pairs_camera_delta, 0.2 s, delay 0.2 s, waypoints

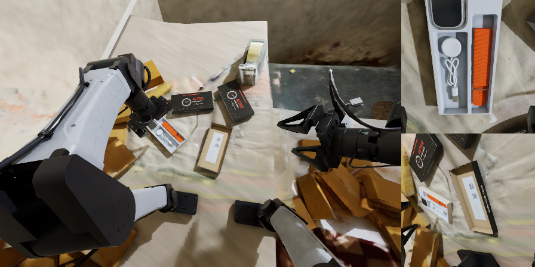R 230 11 357, -49 -7 87, 60 70 39, 98. L -155 -38 509, 9 33 94, 69 -70 18, 98. Camera 565, -8 -36 -93

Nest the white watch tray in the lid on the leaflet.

R: position x=+0 y=+0 z=+0 rotation rx=-0.2 ry=+0.0 rz=-0.1 grip=+1 | L: position x=-10 y=+8 z=+51 rotation rx=-0.9 ry=+1.0 rz=+1.1 grip=+1
